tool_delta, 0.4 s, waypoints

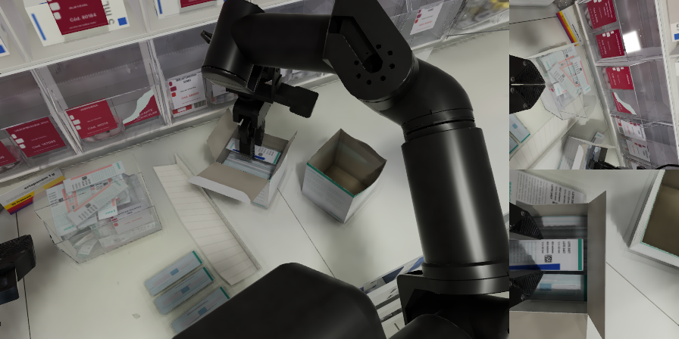R 5 673 572, 0 100 0, -38 0 -92, 36. L -294 460 218, -1 61 80, 100 0 1, 0. Camera 796, 1 79 61, 100 -1 0

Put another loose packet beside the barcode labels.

R500499496500500500490 L500500500
